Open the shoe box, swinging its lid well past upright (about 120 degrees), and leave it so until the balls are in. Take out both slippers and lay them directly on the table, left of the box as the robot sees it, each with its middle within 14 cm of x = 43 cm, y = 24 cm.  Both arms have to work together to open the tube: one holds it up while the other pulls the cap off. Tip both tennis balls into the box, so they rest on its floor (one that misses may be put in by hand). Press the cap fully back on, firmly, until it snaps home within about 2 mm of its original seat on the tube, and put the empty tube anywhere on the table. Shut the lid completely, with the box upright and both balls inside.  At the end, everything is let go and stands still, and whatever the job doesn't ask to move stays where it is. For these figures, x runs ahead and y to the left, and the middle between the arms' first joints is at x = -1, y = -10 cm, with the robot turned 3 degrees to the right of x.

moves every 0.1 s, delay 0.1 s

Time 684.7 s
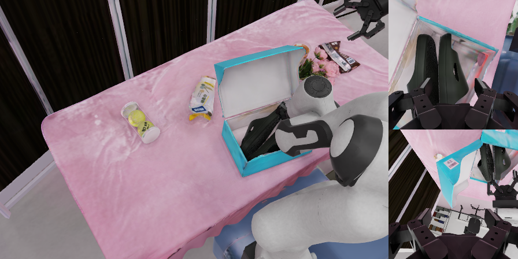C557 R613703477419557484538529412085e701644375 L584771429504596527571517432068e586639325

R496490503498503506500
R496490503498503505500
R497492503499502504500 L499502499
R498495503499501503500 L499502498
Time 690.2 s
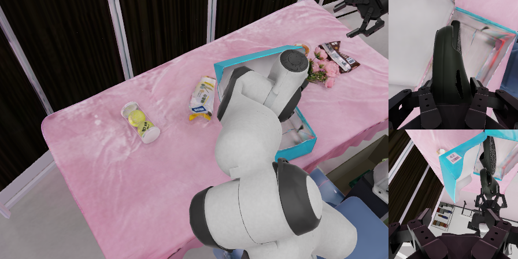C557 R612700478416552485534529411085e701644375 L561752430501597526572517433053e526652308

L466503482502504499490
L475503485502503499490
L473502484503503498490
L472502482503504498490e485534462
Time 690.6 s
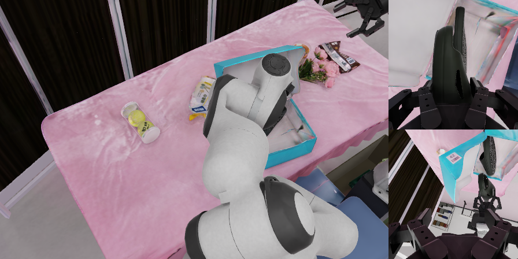C557 R612700478416552485534529411085e701644375 L550752426502597525571516431053e524657300

L467503480503504499490e486537459
L477502484503503498490
L478501483504503498490
L477501481504504498490
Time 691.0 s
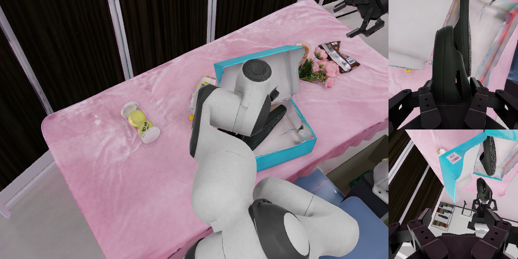C557 R612700478416552485534529411085e701644375 L539752422503597524569516430053e523663292

L471503478503504499490
L479503483503503499490
L478503481504503499490
L477503479504503500490
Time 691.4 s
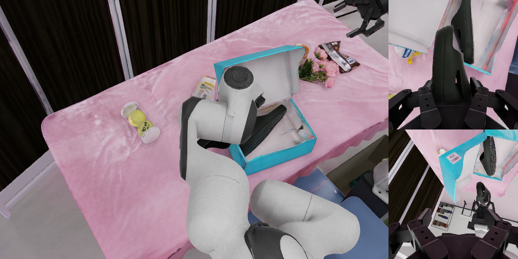C557 R612700478416552485534529411085e701644375 L529752416504597524568515428053e525668283

L473503475503503500490
L482503481503503500490e502536469
L481505479504503499490e504538468
L480507479504503499490
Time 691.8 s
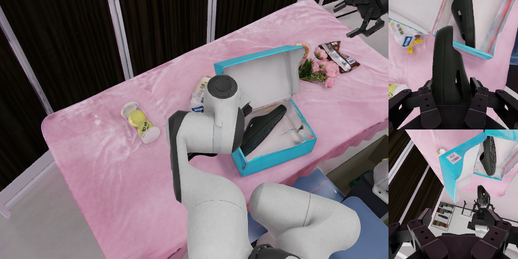C557 R612700478416552485534529411085e701644375 L520753408504597524567515427053e529674276

L476509475504504499490
L483507482504503500490
L483513482504502500490
L483519482504502501490
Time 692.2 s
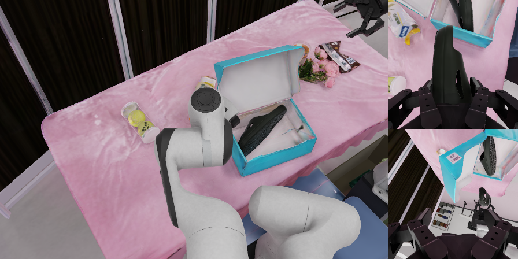C557 R612700478416552485534529411085e701644375 L512755401506597525565515426053e533679269

L481526479503502501490
L485534480503501501490
L489539482503501500490
L493542486504501500490e504521487
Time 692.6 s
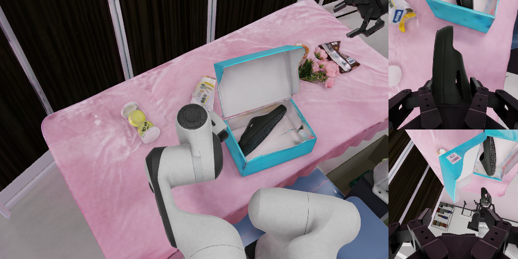C557 R612700478416553485534529411085e701644375 L504763393506597523565514425053e536683266

L500531495504501500490e501519490
L503531499504501501490
L504529503505501502490
L504530504505502502490
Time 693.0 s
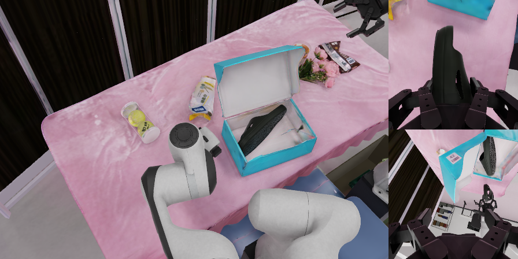C557 R612700478416553485534529411085e701644375 L502773388506597524565514425053e537686264

L505529504504501501490
L505525504503501501490
L506521506502502501490
L506518508502502501490
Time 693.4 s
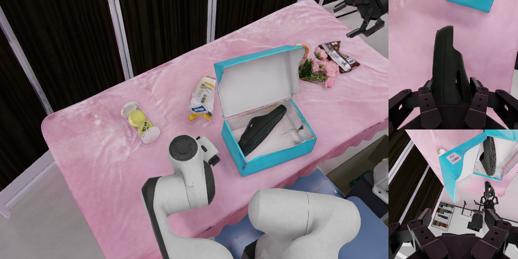C557 R612700478416553485534529411085e701644375 L502781387507596525565515426053e536688263

L505516509502502502490
L504515509502501502490
L502514508
L502514508
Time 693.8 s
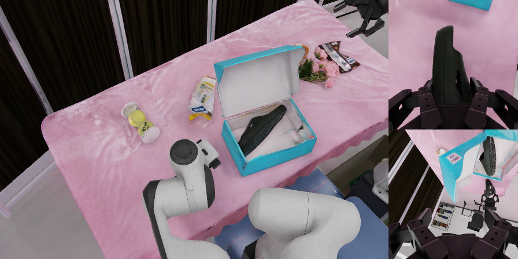C557 R612700478416553485534529411085e701644375 L502784387507596526564515425053e534689264

L501513507
L502510508
L502507508
L502505508
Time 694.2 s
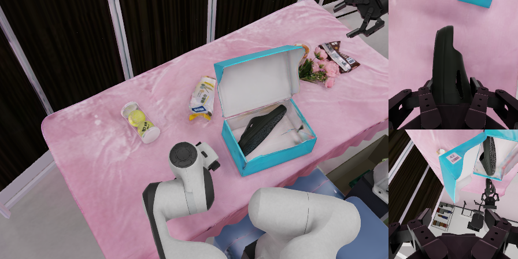C557 R612700478416553485534529411085e701644375 L502786387508596526564515425053e533690264

L502505507
L502505507
L503504506
L503503504
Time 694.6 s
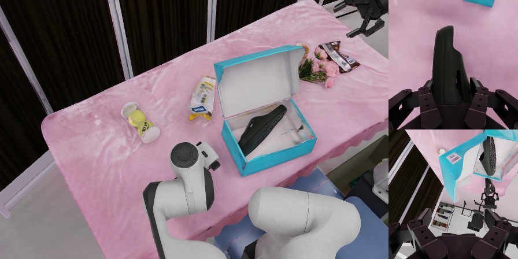C557 R612700478416553485534529411085e701644375 L502787388506596527564517425053e532689265

L502501502
hold
hold
hold
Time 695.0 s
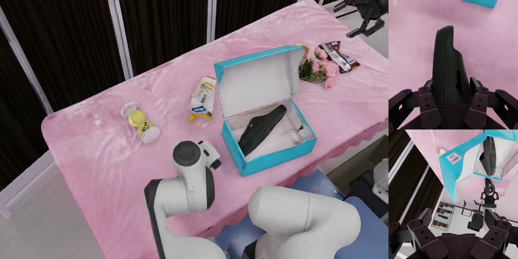C557 R612700478416553485534529411085e701644375 L503788389506596527564517425053e530688266

hold
hold
L501499499500500500525
L501499499500500500525
L501499499500500500525
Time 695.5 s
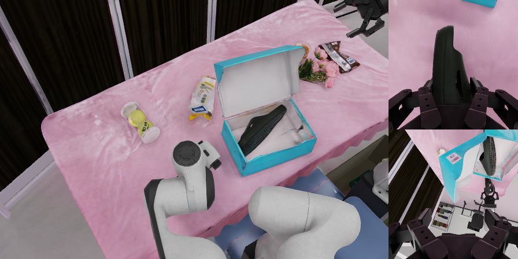C557 R612700478416553485534529411085e701644375 L503788389506596527564517425060e530688266

L501499499500500500518
L501499499500500500507
hold
hold
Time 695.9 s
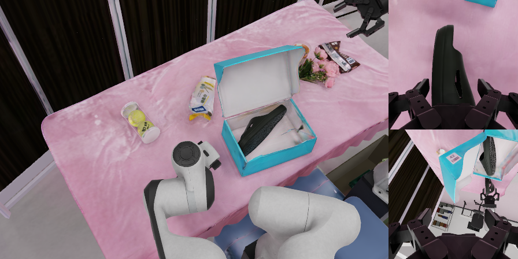C557 R612700478416553485534529411085e701644375 L502788389506596527564517425078e531688266

hold
hold
hold
hold
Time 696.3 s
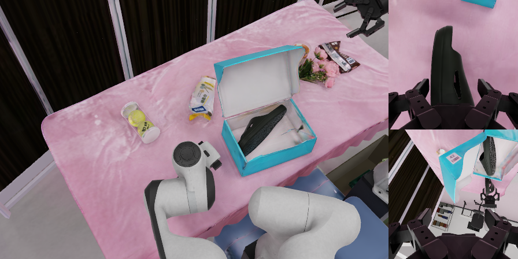C557 R612700478416553485534529411085e701644375 L503788389505596527564517425078e532688265

hold
L499489497
L499479494
L503460493
L507445492
L521445506500499497500
